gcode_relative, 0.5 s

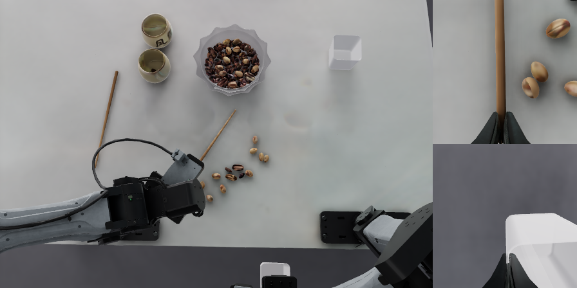R -143 -73 -10, 8 10 -99, 100 -1 8, 2. L 78 133 37, 30 -19 -94, -54 -84 -1, 6. Camera -14 12 872, 23 5 -97, 1 -100 -4

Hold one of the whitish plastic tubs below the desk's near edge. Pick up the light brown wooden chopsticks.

T1 G91 G1 X3.9 Y-0.9 Z-21.7 A0.2 B0.0 C0.2 S0.0
T2 G91 G1 X-0.4 Y-0.6 Z-9.1 A0.8 B0.9 C-0.3 S1.8
